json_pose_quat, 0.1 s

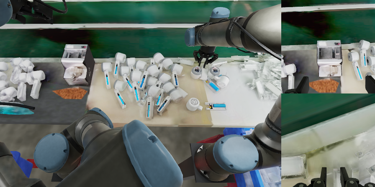R 537 -355 22, -12 -4 -99, -31 -95 8, 24. L 376 350 428, 49 -1 -87, -2 -100 0, 88. Camera -99 7 764, 51 1 -86, 1 -100 0
{"right": {"position": [0.537, -0.355, 0.022], "rotation": [0.032, 0.985, -0.159, -0.056], "gripper": 0.024}, "left": {"position": [0.376, 0.350, 0.428], "rotation": [0.003, 0.967, -0.008, 0.255], "gripper": 0.088}}

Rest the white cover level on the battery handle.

{"right": {"position": [0.537, -0.355, 0.020], "rotation": [0.031, 0.985, -0.160, -0.058], "gripper": 0.023}}
